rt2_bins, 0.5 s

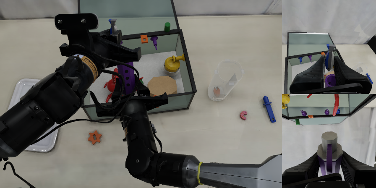R 282 40 287, 95 18 -26, -18 98 5, 37. L 338 64 400, 83 -31 -46, -24 -95 21, 17. Camera 3 4 852, 40 1 -92, -2 -100 -1

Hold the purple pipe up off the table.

0 128 128 127 129 128 128 255 122 127 117 128 128 128 255
